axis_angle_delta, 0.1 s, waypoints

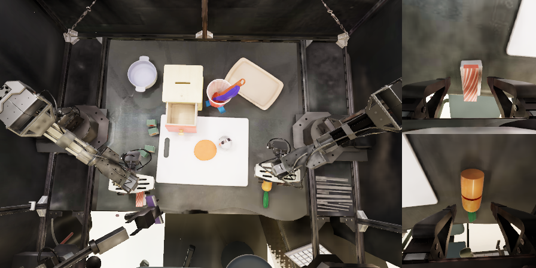R -180 -268 50, -22 2 -98, -9 -100 0, 57. L -232 223 40, -19 0 -98, 7 -100 -1, 58. Camera -201 -18 1019, 20 1 -98, 3 -100 -1

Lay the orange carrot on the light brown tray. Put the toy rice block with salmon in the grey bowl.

right position: 0.0 -0.1 -2.6; rotation: -0.45 0.25 -0.86 0.5; gripper: 5.8
left position: -1.8 -0.4 -1.6; rotation: -0.85 0.52 -0.02 0.4
